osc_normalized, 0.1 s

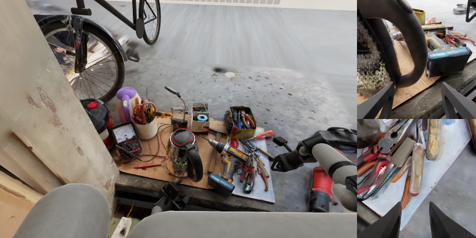R 474 -367 86, 13 31 -94, 34 -91 -25, 33. L 357 47 134, 71 -67 -22, -69 -72 -6, 56. Base. Camera 67 62 812, 70 2 -71, 1 -100 -1

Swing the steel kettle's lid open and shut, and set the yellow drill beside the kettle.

[0.008, 0.002, -0.004, 0.004, 0.000, -0.024, 0.25, 0.000, 0.000, 0.000, 0.000, 0.000, 0.000, -0.24, 0.000, 0.000, 0.000]
